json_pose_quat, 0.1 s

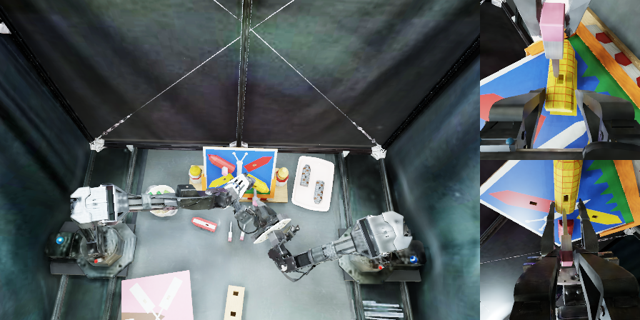R 129 -60 190, 91 40 -10, -34 58 -74, 12. L 211 -40 163, 47 -61 -63, -35 53 -77, 32. Camera -217 18 1244, 43 -2 -90, 2 -100 3
{"right": {"position": [0.129, -0.060, 0.190], "rotation": [0.655, -0.437, 0.599, -0.143], "gripper": 0.012}, "left": {"position": [0.211, -0.040, 0.163], "rotation": [0.147, -0.271, 0.862, -0.402], "gripper": 0.032}}

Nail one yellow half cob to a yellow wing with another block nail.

{"right": {"position": [0.129, -0.061, 0.190], "gripper": 0.000}, "left": {"position": [0.211, -0.036, 0.153], "rotation": [0.143, -0.278, 0.864, -0.395], "gripper": 0.000}}
